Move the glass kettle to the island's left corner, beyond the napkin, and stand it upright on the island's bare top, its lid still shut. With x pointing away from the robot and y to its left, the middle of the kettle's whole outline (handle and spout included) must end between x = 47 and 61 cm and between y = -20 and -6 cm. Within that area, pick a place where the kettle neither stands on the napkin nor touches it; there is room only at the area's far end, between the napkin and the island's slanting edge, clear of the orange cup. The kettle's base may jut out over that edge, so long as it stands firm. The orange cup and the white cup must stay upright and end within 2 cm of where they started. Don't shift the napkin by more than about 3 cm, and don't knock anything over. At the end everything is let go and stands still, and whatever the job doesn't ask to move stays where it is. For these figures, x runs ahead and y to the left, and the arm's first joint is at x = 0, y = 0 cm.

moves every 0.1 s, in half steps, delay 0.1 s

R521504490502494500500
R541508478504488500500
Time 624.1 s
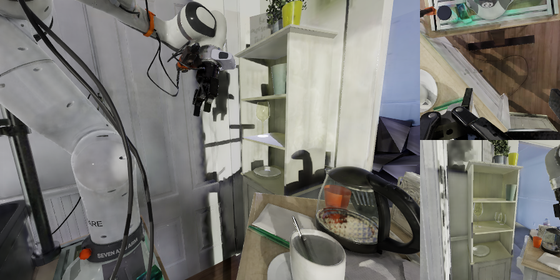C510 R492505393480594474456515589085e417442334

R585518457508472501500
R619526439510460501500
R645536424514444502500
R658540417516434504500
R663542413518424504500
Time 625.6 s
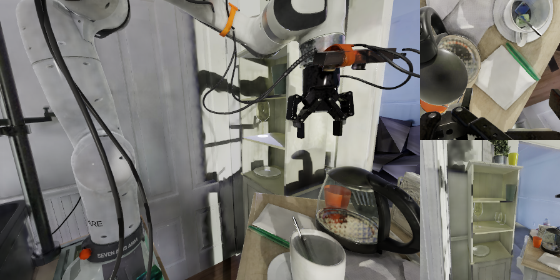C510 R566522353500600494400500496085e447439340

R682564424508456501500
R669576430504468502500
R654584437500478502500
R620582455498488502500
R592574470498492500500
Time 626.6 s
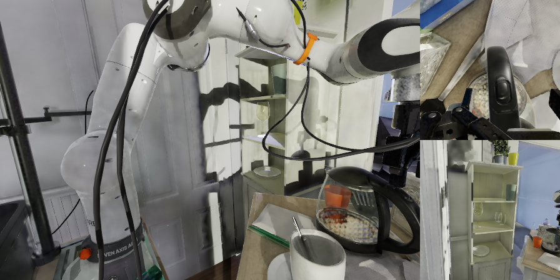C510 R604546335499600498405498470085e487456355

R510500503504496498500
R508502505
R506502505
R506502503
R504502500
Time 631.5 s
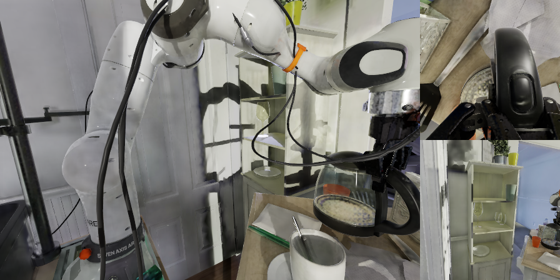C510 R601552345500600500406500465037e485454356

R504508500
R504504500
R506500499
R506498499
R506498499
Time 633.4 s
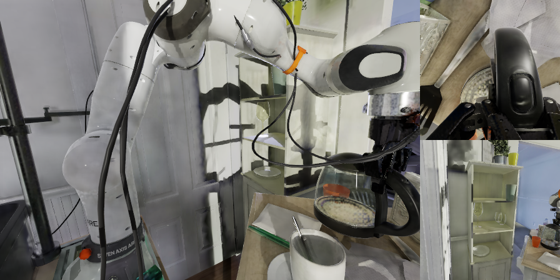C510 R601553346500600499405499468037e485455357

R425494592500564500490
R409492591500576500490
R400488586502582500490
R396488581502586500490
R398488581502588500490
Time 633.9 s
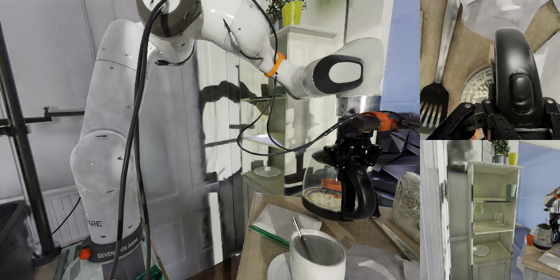C510 R594554361499600499400499504037e480452360

R402488584502588498490
R409490593502588498490
R413492597502588498490
R418498608502586498490
R423504616500582496490
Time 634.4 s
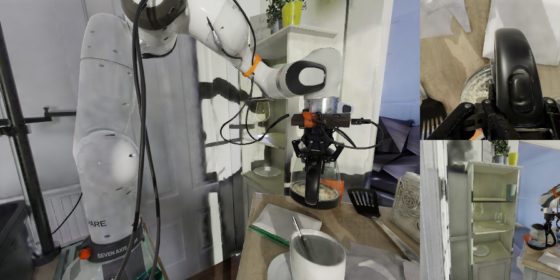C510 R580553378497600499419498558037e470447360

R436516606500566496490
R447526593500550496490
R464536556500530496490
R477540528502516496490
R489538507502508498490
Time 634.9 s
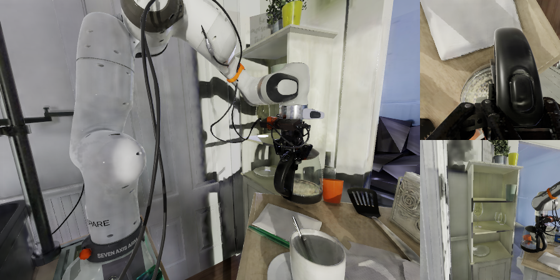C510 R570557398497600500448498586037e466446362

R494534499
R496522502
R496510504
R496506504
R494506501
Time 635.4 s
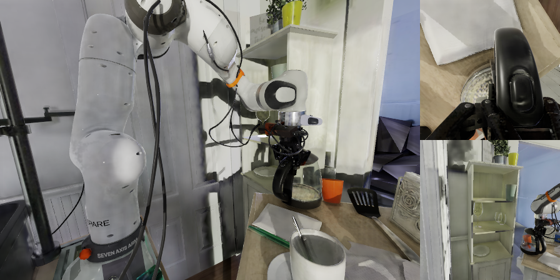C510 R569562399497600500451499587037e468446364

R494506501
R494506501
R494504501
R492504501
R492502501
R492502501
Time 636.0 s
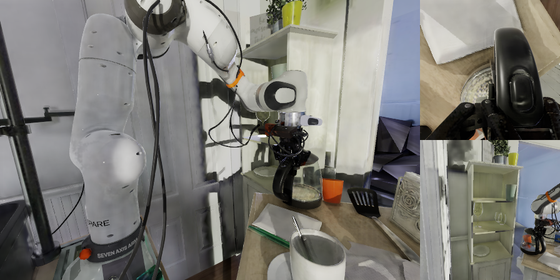C510 R569562399498600501452498587037e467446364

R492502501
R492502501
R492502501
R492502501
R494502501
R494502501
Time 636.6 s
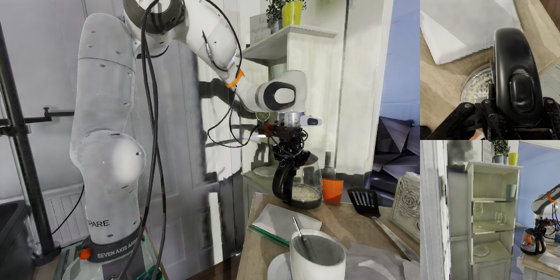C510 R569562399499600501452498588037e467446363

R496502500
R496502500
hold
R496502500498498500525
R496502500498498500525
R498502500498498500525
R500502496498500500518
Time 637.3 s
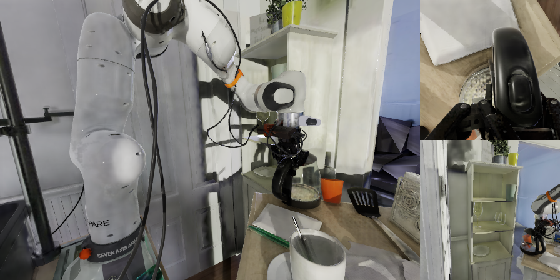C510 R568562400498600502451498587044e467446363

R505500492498500500510
R507500491
R507500491
R507500493
R507500495
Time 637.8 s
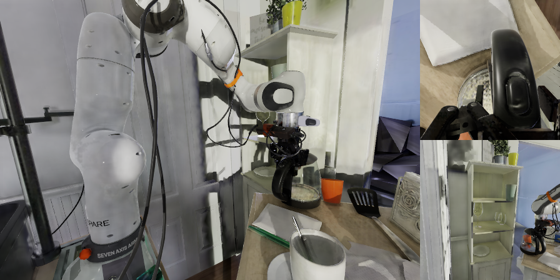C510 R568562400498600502451498587062e467446363

R504500496
R504502498
hold
hold
R502482500500500500524
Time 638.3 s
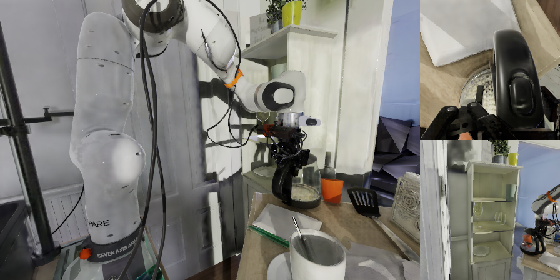C510 R568562399498600501451498587062e467446363

R502464500500500500524
R500428500500500500521
R494398499500500502513
R490378499
R488370499
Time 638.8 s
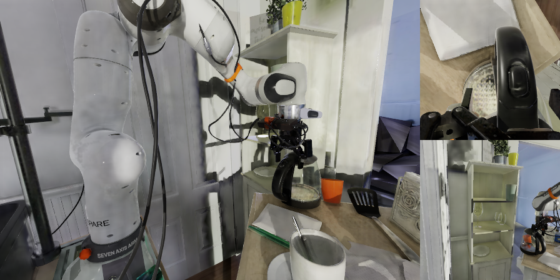C510 R569554399499600501450499586085e465445361

R488392499
R488416501
R490452503
R492478503
R493492505
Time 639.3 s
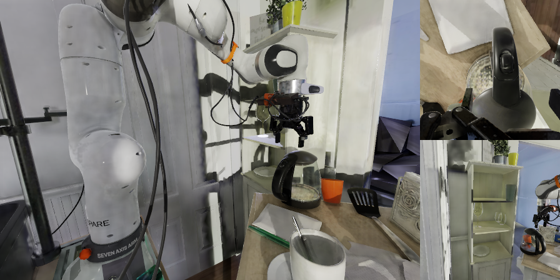C510 R568537398499600502449498586085e460442355

R493498505
R493498505
R495498508
R495496506
R497496506
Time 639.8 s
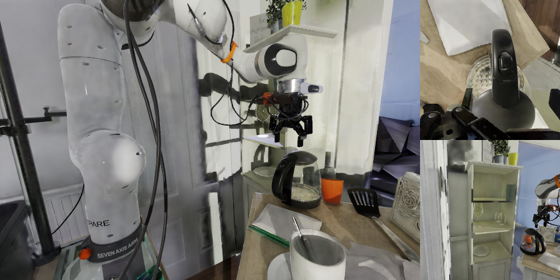C510 R567537398498600501450498587085e460442355

hold
hold
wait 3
R522500498500494500500
R540500498500486500500
R567500497500456500500
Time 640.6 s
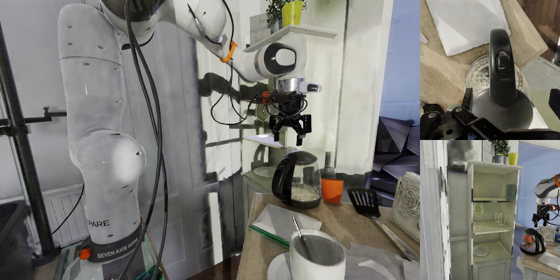C510 R568536399498600501451498587085e460442356

R587502498500426500500
R593504500502404500500
R590506504504392502500
R584506507504388502500
R578506509504384502500
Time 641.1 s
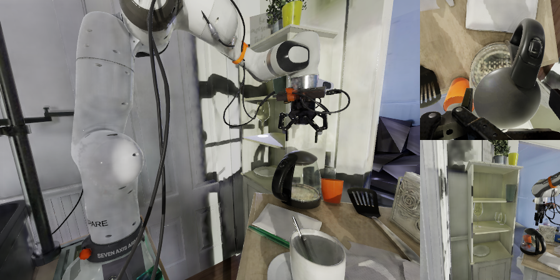C510 R580535397499600498417500555085e468446362

R573504510506384503500
R569504510506382503500
R569502510506382503500
R569502510506382503500
R569504510506382503500
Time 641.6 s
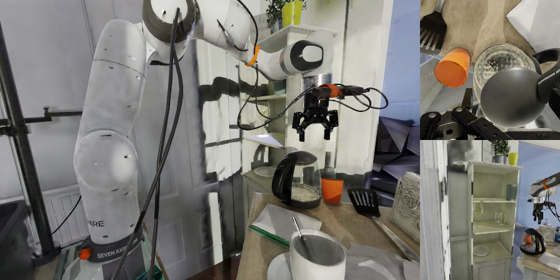C510 R591535397500600497400499494085e476451365

R571504510506382503500
R578510509506382503500
R583516509506382503500
R586544507506390503500
R588572508506398501500
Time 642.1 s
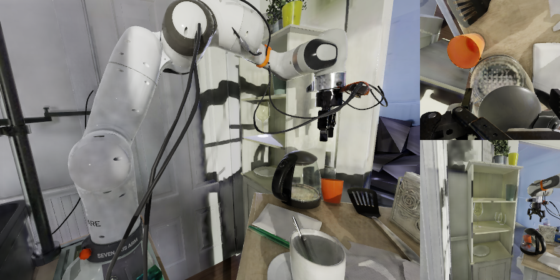C510 R603534398500600498434498425085e487459367

R566602507506430501500
R546618507504458500500
R531610509504478498500
R523592511506486497500
R515568508506490497500
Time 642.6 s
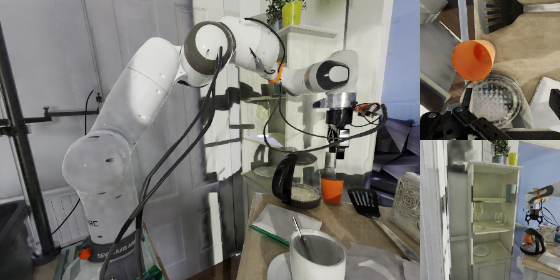C510 R611551398498600497462497407085e496468368

R510552503506492497500
R506534501506492497500
R506522501506492497500
R504514502506494497500
R504512502506494497500
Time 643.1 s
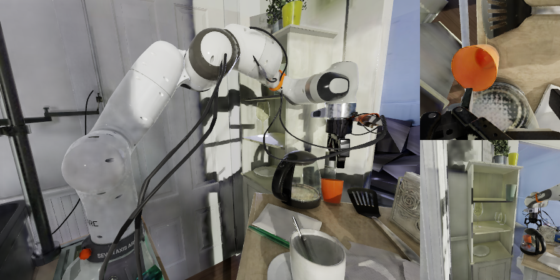C510 R612558398498600497464497407085e498471369

R504512502506494497500
R504512500506494497500
R502512500506494499500
R498508500506496499500
R496502504
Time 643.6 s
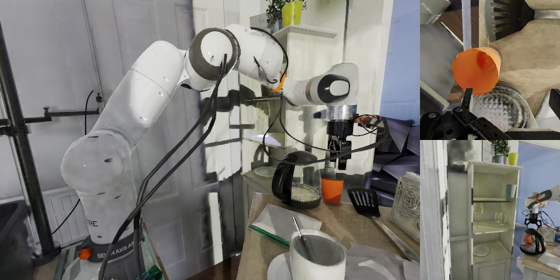C510 R613560398500600498466498406085e498471368

R496498504
R494494503
R494492501
R496494500
hold
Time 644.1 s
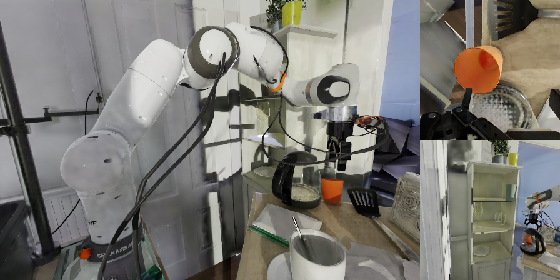C510 R612560399500600501467501406085e498470368

hold
hold
hold
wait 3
R506516505494498501460
R509530509490498503460
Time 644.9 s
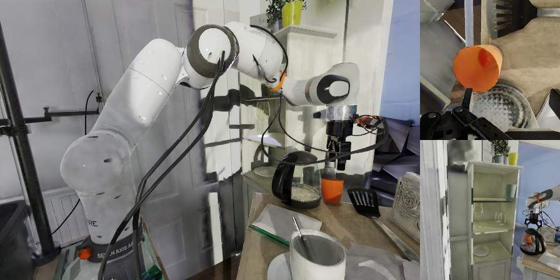C510 R612559398500600501467500406084e498470368

R513548511479494506460
R517562510467490508460
R519568506467490508465
R522568502469494507474
R523558494477500504483
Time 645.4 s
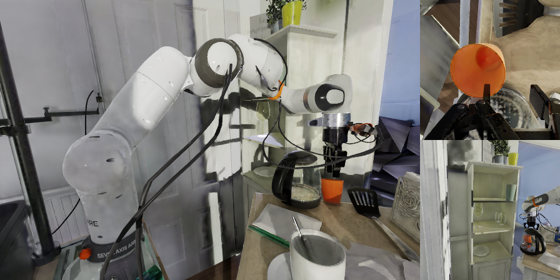C510 R611567400497600493472492404048e500475371

R519548488484504502491
R516536486488506501500
R514526485488506501500
R513520487490506499500
R513518489490506499500
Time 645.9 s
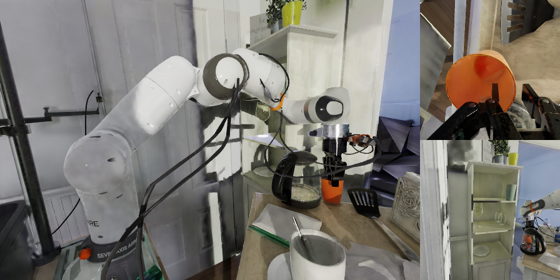C510 R612577400494599486475485404030e504482374

R513514489492506497500
R513510491492504497500
R515506492492504497470
R515504492492504497470
R515504492492504497473
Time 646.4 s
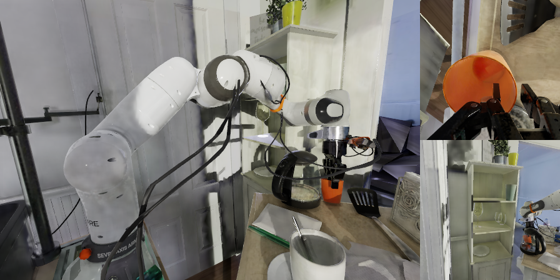C510 R612578400494599486475485404028e504483374

R515504492492504497482
R513504493494504497491
R508504497494504497500
R504504496
R500504496
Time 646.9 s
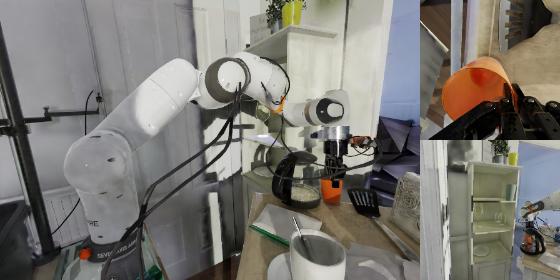C510 R614578399495599484473483405004e505484374

R496504496
R496504496
R496504496
R496504496
R496504496
R496504496
R496504496
R496504496
R496488498506500501497
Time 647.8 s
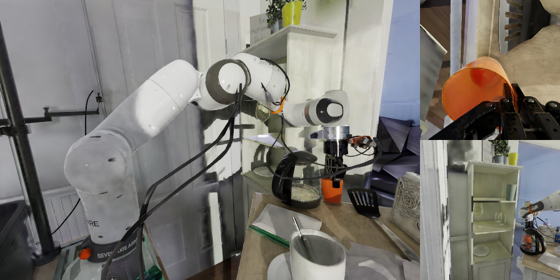C510 R614578400496598483473482405004e505485374

R496474498512500499497
R496460498525500495497
R496448502537500492497
R493434509547498489497
R488422519552496488497
R481418524546494487497
R479420526538494488497
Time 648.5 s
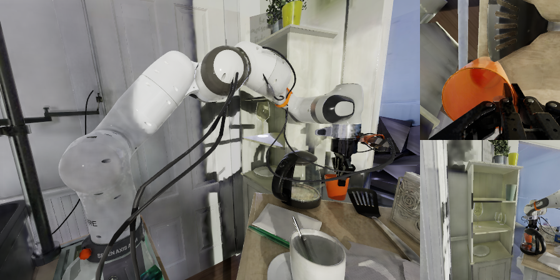C510 R617574396499600499470499405004e504479368

R477436528525494491497e462434460
R479452528519494492497e471450469
R483464526515494494497
R488470521511494493497
R492470517509494493497
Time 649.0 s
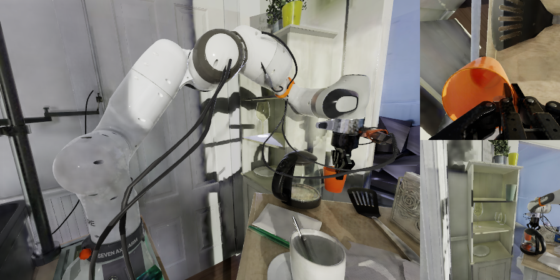C510 R615569398500600509469509405004e501472363

R494468517507494493497
R493470511507494495497
R491478505504496496497
R492490501
R496500500
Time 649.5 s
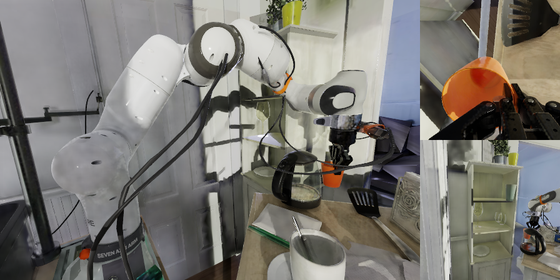C510 R614565400504599512472513405004e499469362

R500506500
R502508502
R504504502
R506502503
R506502503
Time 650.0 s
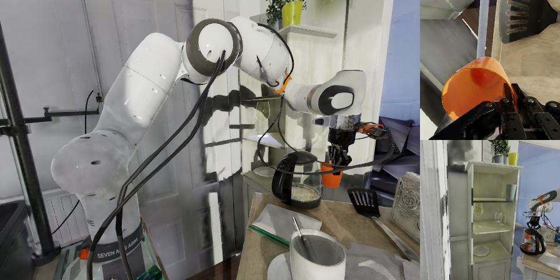C510 R613565399503599512473513405004e498468362

R506502503
R506502503
R506502503
R506502503
R506502501
R506502485
R506500468
R502500444
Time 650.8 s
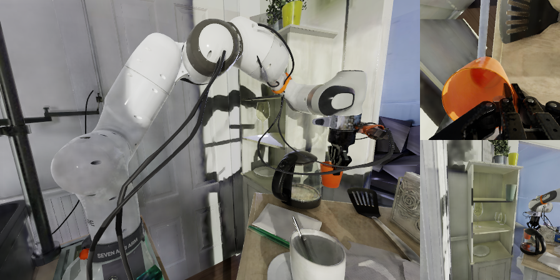C510 R613565399503599513472513405004e498468362

R498500423500500502497
R481502415500500504497
R463502413499500506497e481468452
R440508423499500506497e469456450
R425512433499498506497
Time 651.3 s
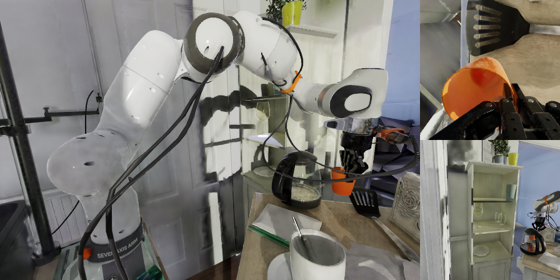C510 R615567386502599514472514405004e499467357

R429528450
R435544467496498504497
R451548485
R463548492e494492479
R474536495e497496475
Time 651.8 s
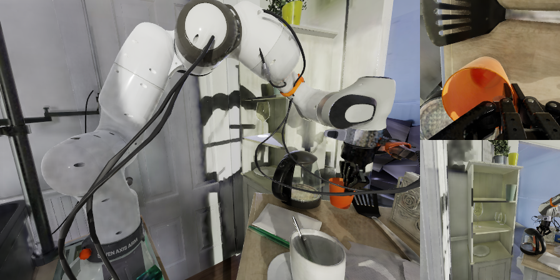C510 R607574378500599515471514405004e497464351

R483530494
R489524493
R491520495
R490512497494502499497
R490506497494502499497e497496488
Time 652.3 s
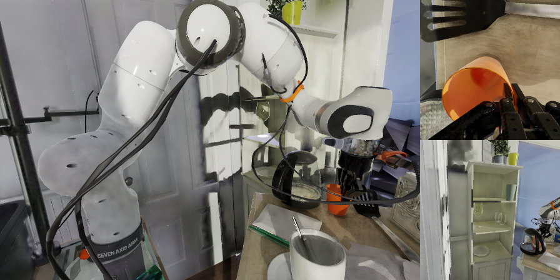C510 R606580378499599515473514405004e498465348

R491502495494504499497e495494487
R491500495496504500497
R491502493496504500497
R491502495494504501497
R490502497496504502497
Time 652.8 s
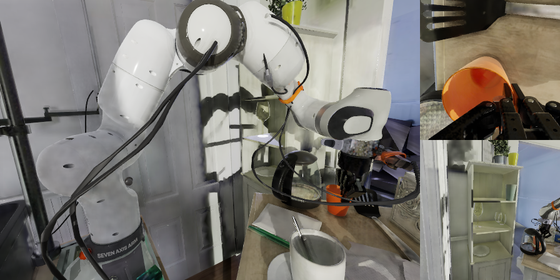C510 R606580378500599515474514405004e498465347

R490500497
R490500497
R491500495
R492500495
R492500495
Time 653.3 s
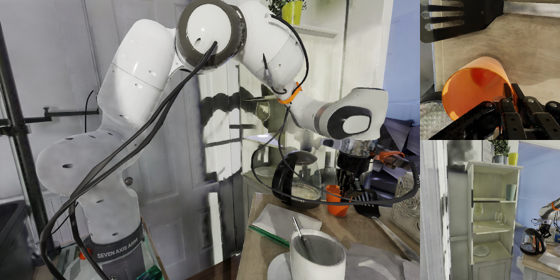C510 R605580378500599513472513405004e498465347

R494500497
R496500498
hold
hold
hold
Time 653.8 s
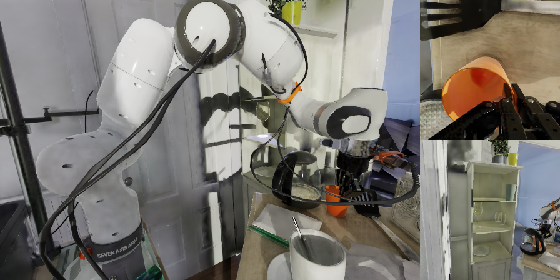C510 R604580377500599513472513405004e497465347

hold
R500500500500500500524
R500500500500500500524
R500500500500500500522
R506496501500500498513
R508494501500500498505
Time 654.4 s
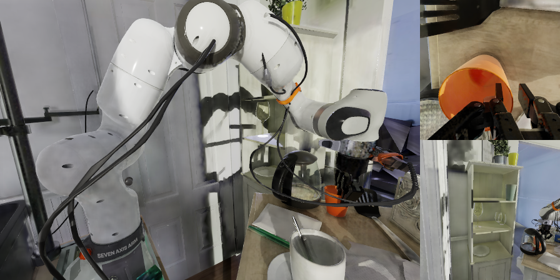C510 R603581377499599513472512405022e497465347

R508494501
R508494501
R508494501
R508496501
R506498501
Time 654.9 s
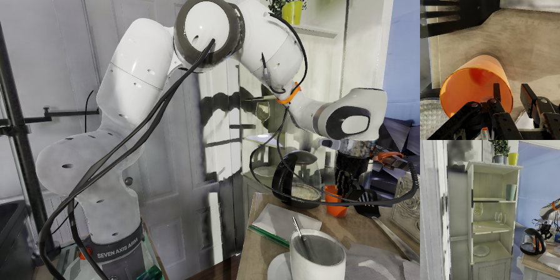C510 R604580377499599513472512405027e497464347

R504500502
R504502502
R502482498
R502462496
R501426492500500500540
R495396489500500502540
R489368491500500504540
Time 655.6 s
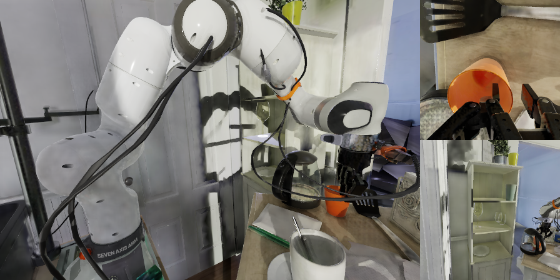C510 R606575377502599513472513405033e496463347

R487354494502500504540e458460483
R484358500502500504540e462466482
R484368502501500506532
R486400498501500506523
R488426501499500506515
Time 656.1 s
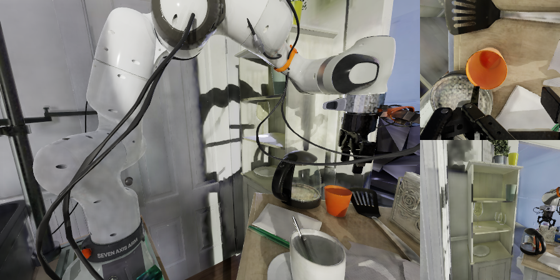C510 R606549376502599513473513405075e489457345

R490460501501500506507
R492484503
R492498501
R492502501
R492502501
